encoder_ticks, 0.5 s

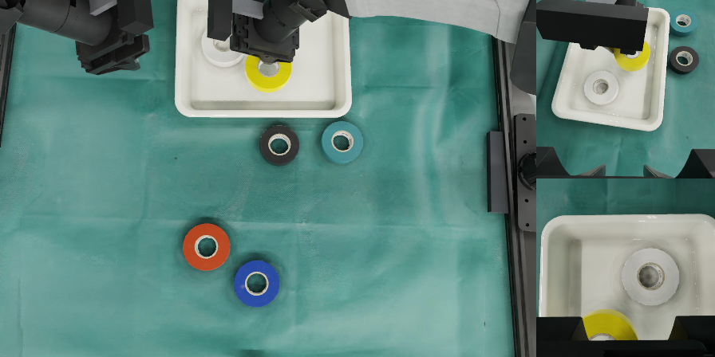R joints -20 127 103 -43 -9 -22, 183 -18 61, 1 41 -91, 100 0 1, 24. L joints 25 76 62 -41 9 17, 135 184 156, 13 -57 -81, -99 -16 -5, 41. Camera -155 8 797, 17 -3 -98, 1 -100 4
1818,3495,3223,1557,1948,1798,24,2331,2917,2750,1587,2146,2241,41

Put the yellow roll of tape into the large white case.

1817,3542,3219,1589,1940,1790,0,2331,2917,2750,1585,2146,2241,42
